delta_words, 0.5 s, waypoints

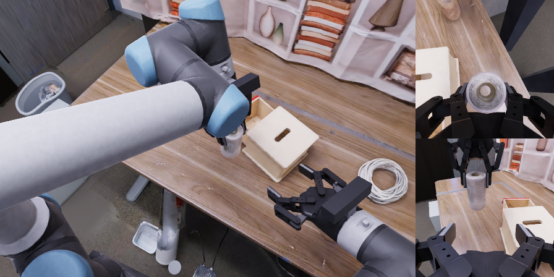R 170 569 234, -52 42 74, 82 0 57, 85. L 57 570 352, 24 91 -34, -82 0 -58, 47. Camera 795, 0 86 51, 100 0 0

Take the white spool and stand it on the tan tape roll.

R right 0 tipaway 0 open 1 L right 74 up 9 near 64 tipaway 0 close 40
